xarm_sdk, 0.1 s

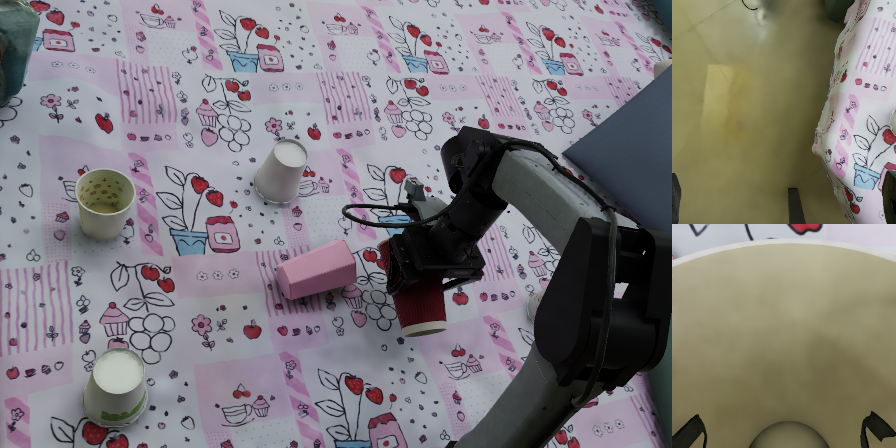R 263 -370 80, -10 13 -99, -32 -94 -9, 74. L 269 277 322, 46 1 -89, 3 -100 0, 98. Camera 76 199 846, 32 -53 -79, -50 -80 33
right.set_servo_cartesian([262.8, -370.4, 80.1, -174.8, 8.0, -18.1])
right.set_gripper_position(637)
left.set_servo_cartesian([268.9, 277.3, 321.8, 179.8, -27.6, 1.7])
left.set_gripper_position(850)

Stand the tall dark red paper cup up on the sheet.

right.set_servo_cartesian([252.3, -373.2, 59.3, -179.6, 12.8, -21.9])
right.set_gripper_position(627)
left.set_servo_cartesian([269.0, 277.3, 321.9, 179.8, -27.7, 1.7])
